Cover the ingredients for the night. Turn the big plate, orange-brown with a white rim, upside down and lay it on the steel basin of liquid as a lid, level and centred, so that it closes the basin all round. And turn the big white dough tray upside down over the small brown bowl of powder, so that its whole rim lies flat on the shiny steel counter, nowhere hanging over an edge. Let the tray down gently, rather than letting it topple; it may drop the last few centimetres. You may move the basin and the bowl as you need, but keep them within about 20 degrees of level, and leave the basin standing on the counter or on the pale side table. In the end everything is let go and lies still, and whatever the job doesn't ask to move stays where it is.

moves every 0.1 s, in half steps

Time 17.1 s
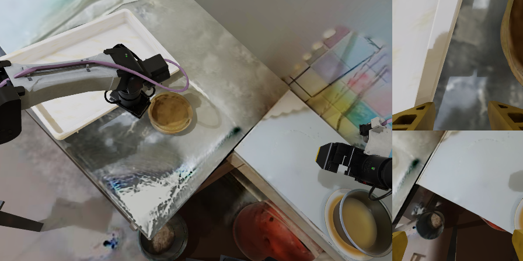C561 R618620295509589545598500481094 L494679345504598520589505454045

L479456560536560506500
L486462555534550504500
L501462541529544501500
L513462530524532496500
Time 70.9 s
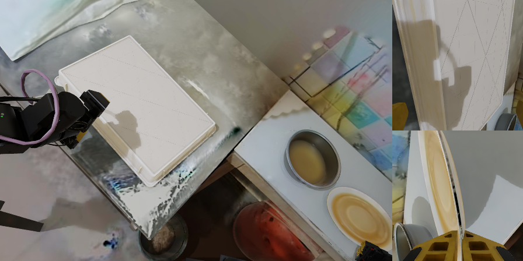C561 R680675250544565562485574434002 L472662325543568559549427548094

R527354535466492424500
R527344543462490417500
R523344544461490413498
R517356545459494413498
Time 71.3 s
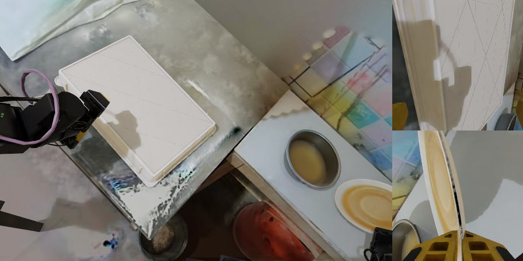C561 R680657259561560553515557419002 L472662325543568559549427548094

R513366544459496413498
R507376546457498414498
R505378546454500410498
R498384546454502410498
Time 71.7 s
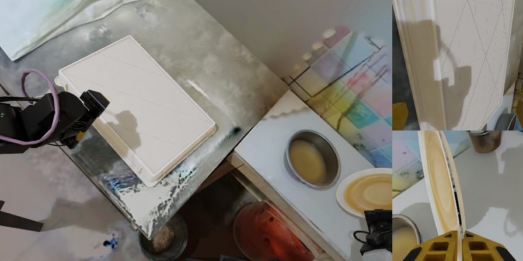C561 R675650270572552545537526411002 L472662325543568559549427548094

R492386545454504408498
R485392543454506410498
R481394540455508412498
R474396539457508414498
